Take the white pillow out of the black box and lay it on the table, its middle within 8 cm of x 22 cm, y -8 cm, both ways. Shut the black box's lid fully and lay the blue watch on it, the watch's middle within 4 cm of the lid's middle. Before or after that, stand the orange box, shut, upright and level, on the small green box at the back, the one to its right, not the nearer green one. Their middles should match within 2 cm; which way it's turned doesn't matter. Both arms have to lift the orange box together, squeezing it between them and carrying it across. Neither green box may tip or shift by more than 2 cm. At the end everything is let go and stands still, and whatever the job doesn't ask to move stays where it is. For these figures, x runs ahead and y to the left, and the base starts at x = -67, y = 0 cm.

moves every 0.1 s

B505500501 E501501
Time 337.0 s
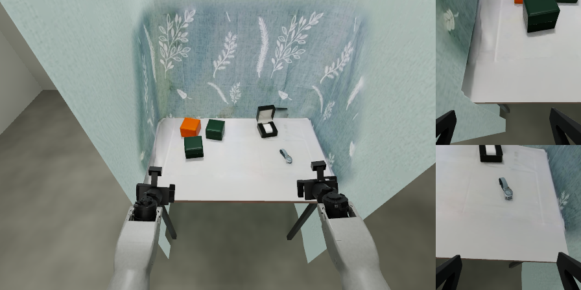C548 R592680365509558581599483502089e584653213 L444687362491563577599512501089e455653212 E500549

R499502499 B510499501
R499503499 B515498502
R499502499 B518498502
B519497502
B520497501
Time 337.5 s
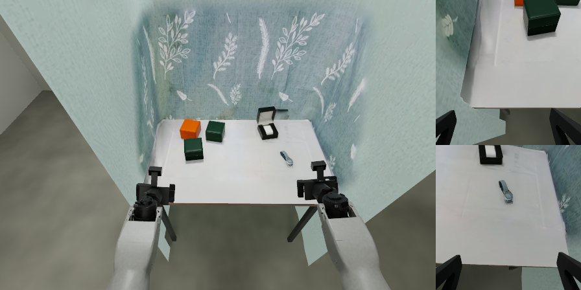C549 R590680356510559581599483500089e579653204 L441687355493563577599512500089e450654204 E500549

B520497501
B520497502
B520497502
B520497502
B520497502
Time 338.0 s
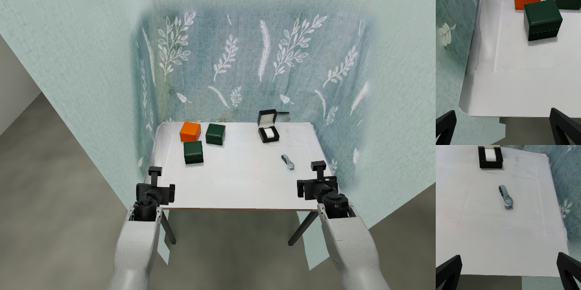C549 R592680363509559581599483501089e583653211 L443687361492563577599512501089e454653210 E500549

B520497502
B520497502
B520497502
B520497502
B520497502
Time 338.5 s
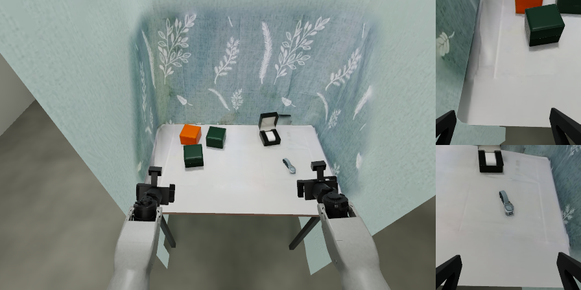C548 R592677370509559581599483501089e584651218 L444685367492563577599512501089e455651216 E500549

B520497501
B520497501
B520496502
B520496502
B520496502
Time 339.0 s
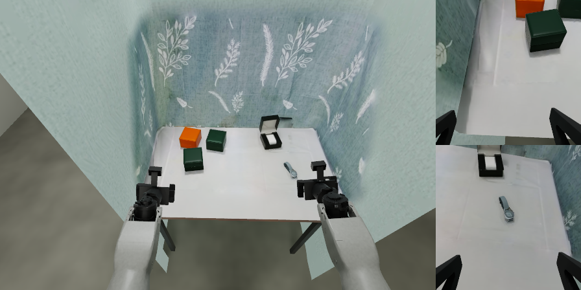C548 R589681364509559581599483502089e581654212 L440688361491563577599512501089e452654210 E500549

B520497502
B520497502
B520497502
B520497502
B520497501
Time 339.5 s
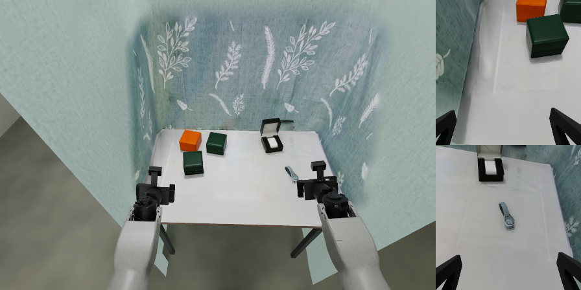C549 R591682364508559581599483502089e583655212 L442689360491563577599512502089e455655209 E500549

B519497501
B519497502
B519497502
B520497502
B520497502
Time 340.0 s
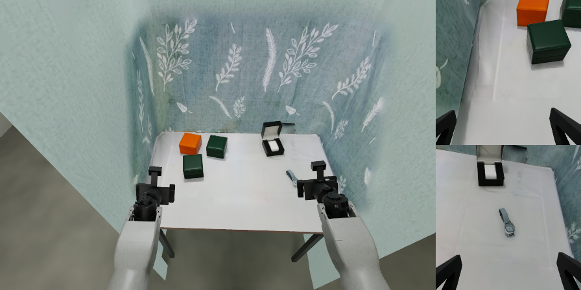C549 R588680363510559580599483500089e577653210 L439687362493563577599512499089e448653211 E500549

B520497502
B520497502
B520496502
B520496502
B520496501
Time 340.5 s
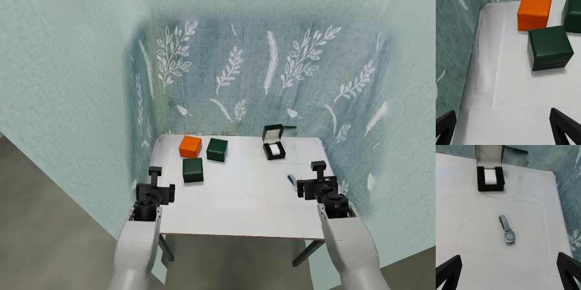C549 R590681364509559581599483502089e582654212 L441688361491563577599512501089e453654210 E500549

B520497501
B520497502
B520497502
B520497502
B520497502
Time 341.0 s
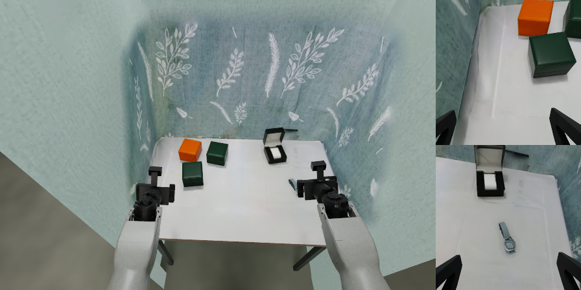C549 R593677360509559581599483500089e583650207 L444684358492563577599512500089e454650207 E500549

B520497502
B520497502
B520497501
B520497502
B520497502
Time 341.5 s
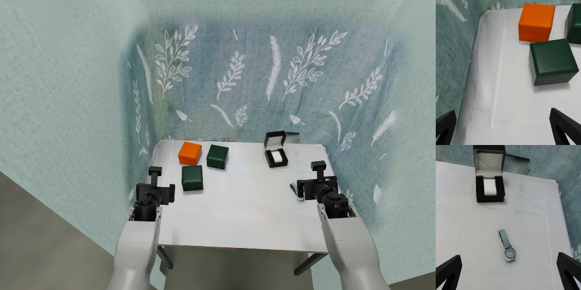C548 R590679365509559581599483501089e580652213 L441686363492563577599512500089e451652213 E500549

B520497502
B520496502
B520496502
B520496502
B520497502
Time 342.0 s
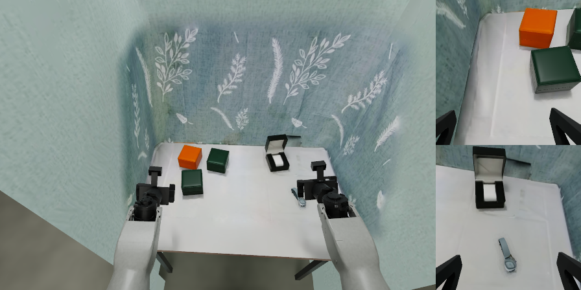C549 R590677367509559581599483501089e581650215 L441684364492563577599512501089e452650214 E500549

B520497501
B520497501
B520497502
B520497502
B520497502
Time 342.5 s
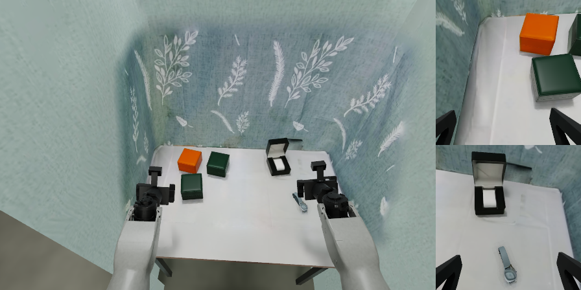C548 R592679364508559581599483502089e584652211 L443686360491563577599512501089e455653210 E500549

B520497502
B519497502
B519497502
B519496502
B520496502
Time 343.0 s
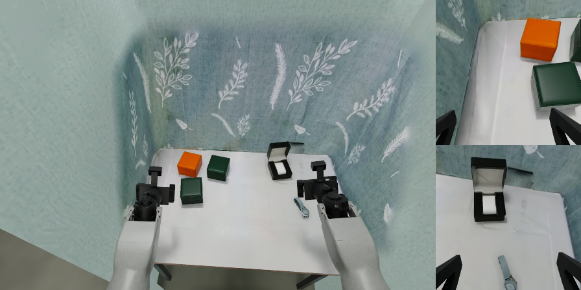C548 R593680366508559581599483502089e585653213 L444687362491563577599512501089e456653212 E500549

B520496502
B520497501
B520497502
B520497502
B520497502
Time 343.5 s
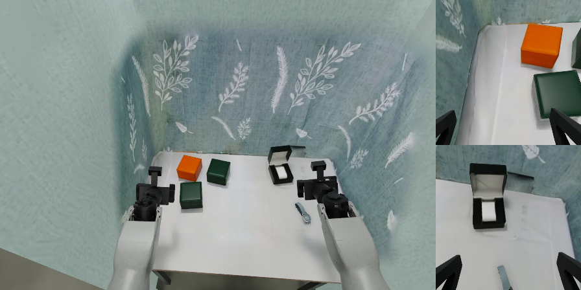C548 R594680368508559581599483502089e586653216 L445687364491563577599512502089e457653214 E500549

B520497502
B520497502
B520497502
B520497501
B520497501
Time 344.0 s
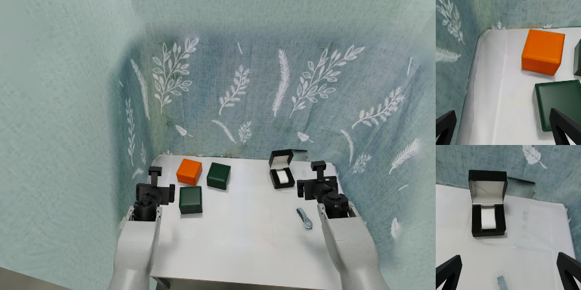C549 R588680362509559581599483501089e580653210 L440687359492563577599512501089e451653208 E500549

B520496502
B520496502
B520496502
B520497502
B520497502
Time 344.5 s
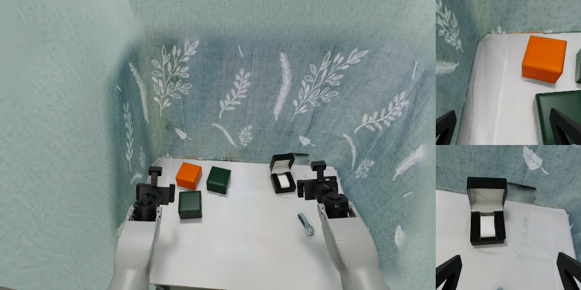C549 R594682368509559581599483501089e586655215 L446689365492563577599512501089e457655214 E500549

B520497502
B520497502
B520497502
B520497502
B520497502
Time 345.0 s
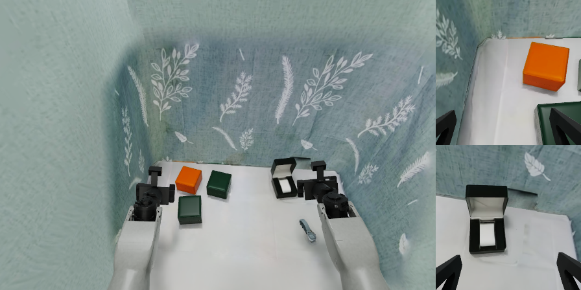C549 R590680363509559581599483501089e580654211 L441688362492563577599512500089e451654211 E500549

B519497501
B519496501
B519496502
B520496502
B520497502
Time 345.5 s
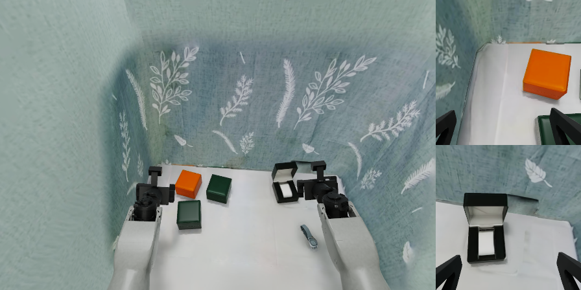C549 R591679364509559581599483501089e582652212 L442686361492563577599512501089e454652210 E500549

B520497502
B520497502
B520497502
B520497502
B520497501
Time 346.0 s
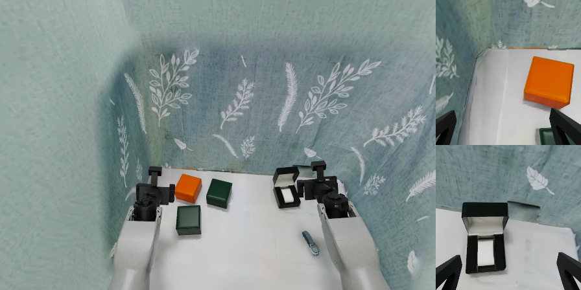C549 R590679367509559581599483501089e582653214 L442687364492563577599512501089e453653213 E500549

B520497501
B520496502
B520496502
B520496502
B520497502
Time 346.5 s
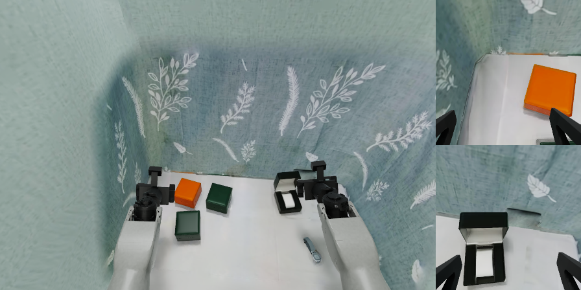C548 R591681365509559581599483501089e582654213 L442688362492563577599512501089e453654212 E500549

B520497502
B520497502
B520497502
B520497502
B519497501
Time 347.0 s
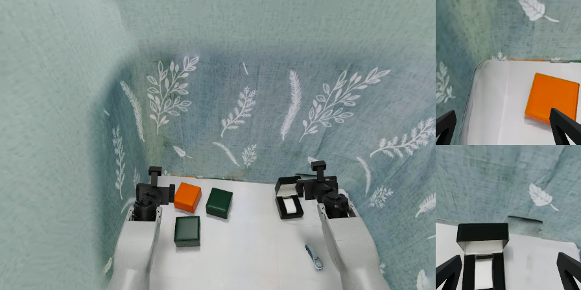C549 R589679362509559581599483501089e580652209 L440686359492563577599512501089e451652208 E500549

B519497501
B514497501
B510498501
B506498501
hold
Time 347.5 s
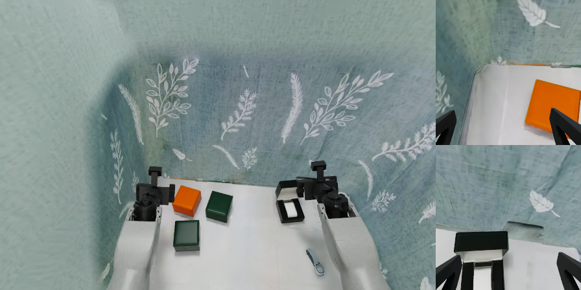C548 R591680366509559581599483501089e581653213 L442687364492563577599512500089e452653213 E500549

hold
hold
hold
R498514496497500501468
R496529492493499503468
R496539490491499504482
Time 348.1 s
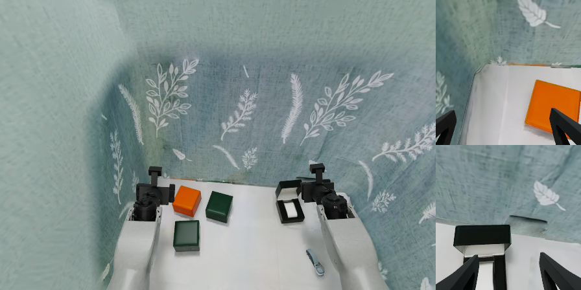C548 R591686364508563578599485502056e581653213 L442687364492563577599512500089e452653213 E500549

R497526493494499502500
R496523494495500502500
R495529493493499503500
R494538490491499504500
R496525493494499502500
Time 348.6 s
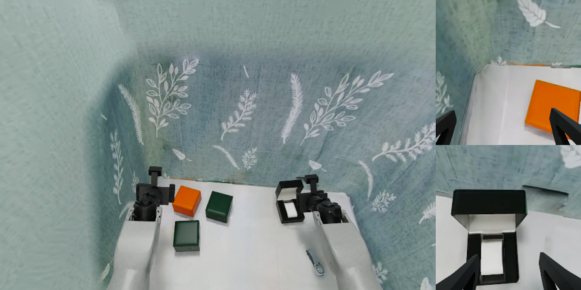C548 R589702359504572569599490505056e581653214 L442687364492563577599512500089e452653213 E500549

R496522495495500502500
R495528494494499503500
R494534492492499504500
R495524493494500502500
R497518496496500502500
